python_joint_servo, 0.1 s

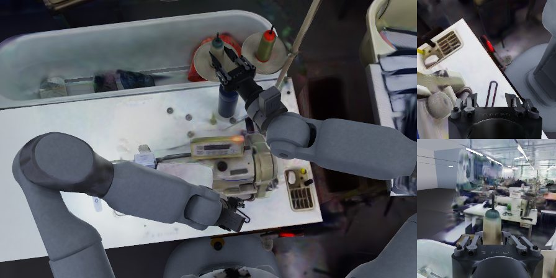R joints -149 -43 99 116 95 7 41, 623 -41 394, 89 41 -18, 42 -91 0, 35. L joints 144 74 -75 -124 -61 27 5, 220 -68 88, -7 -40 -92, -84 52 -16, 55. Camera 179 35 1170, 27 -3 -96, -12 -99 0
right.servo_j([-2.598, -0.743, 1.731, 2.028, 1.651, 0.124, 0.708])
right.gripper.move(0.035)
left.servo_j([2.512, 1.284, -1.314, -2.161, -1.058, 0.467, 0.081])
left.gripper.move(0.055)

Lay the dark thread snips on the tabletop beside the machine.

right.gripper.move(0.000)
left.servo_j([2.513, 1.318, -1.318, -2.135, -1.071, 0.487, 0.102])
